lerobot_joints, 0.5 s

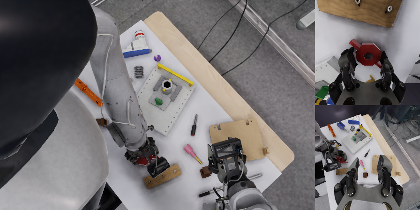R joints -92 -23 71 -105 -49 -38 6, 354 -213 235, 36 77 -52, 90 -43 0, 54. L joints 13 -105 57 -77 5 11 -20, 177 -73 14, -3 -26 -96, -100 9 0, 69. Camera 142 -192 1115, 17 20 -96, 76 -65 0
{"right_j1.pos": -91.8, "right_j2.pos": -22.8, "right_j3.pos": 71.0, "right_j4.pos": -104.8, "right_j5.pos": -49.5, "right_j6.pos": -38.3, "right_j7.pos": 6.1, "right_grip.pos": 45, "left_j1.pos": 13.4, "left_j2.pos": -105.4, "left_j3.pos": 57.3, "left_j4.pos": -76.9, "left_j5.pos": 5.4, "left_j6.pos": 10.7, "left_j7.pos": -19.5, "left_grip.pos": 58}

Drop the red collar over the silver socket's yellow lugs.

{"right_j1.pos": -91.8, "right_j2.pos": -22.8, "right_j3.pos": 71.0, "right_j4.pos": -104.8, "right_j5.pos": -49.5, "right_j6.pos": -38.3, "right_j7.pos": 6.1, "right_grip.pos": 45, "left_j1.pos": 7.6, "left_j2.pos": -97.9, "left_j3.pos": 50.6, "left_j4.pos": -87.5, "left_j5.pos": 4.8, "left_j6.pos": 15.5, "left_j7.pos": -23.7, "left_grip.pos": 24}
